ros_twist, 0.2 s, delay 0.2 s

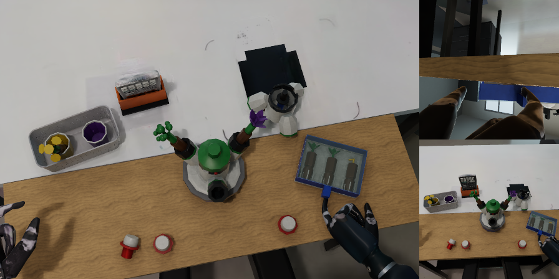R 354 -264 17, 84 -36 -40, 37 93 -6, 76, tips 1 79 171, 1 167 178, -12 94 122, -29 102 125, -46 105 121. L 382 344 216, 60 -80 -4, 75 54 38, 28, tips -2 106 158, -3 159 162, 11 110 106, 31 106 108, 49 108 108. Camera 181 63 1005, 34 -5 -94, -15 -99 0

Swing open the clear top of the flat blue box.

right_twist: {linear: {x: 0.047, y: -0.020, z: 0.122}, angular: {x: -0.11, y: -0.23, z: 0.00}}
right_gripper: {position: 0.080}
right_thumb: {thumb_x: 0.000, thumb_y: 0.000, thumb_z: 0.000}
right_index: {index_x: 0.000, index_y: 0.000, index_z: 0.000}
right_middle: {middle_x: 0.000, middle_y: 0.000, middle_z: 0.000}
right_ring: {ring_x: 0.000, ring_y: 0.000, ring_z: 0.000}
right_little: {little_x: 0.000, little_y: 0.000, little_z: 0.000}
left_twist: {linear: {x: 0.000, y: 0.000, z: 0.000}, angular: {x: 0.00, y: 0.00, z: 0.00}}
left_gripper: {position: 0.033}
left_thumb: {thumb_x: 0.000, thumb_y: 0.000, thumb_z: 0.000}
left_index: {index_x: 0.000, index_y: 0.000, index_z: 0.000}
left_middle: {middle_x: 0.000, middle_y: 0.000, middle_z: 0.000}
left_ring: {ring_x: 0.000, ring_y: 0.000, ring_z: 0.000}
left_little: {little_x: 0.000, little_y: 0.000, little_z: 0.000}
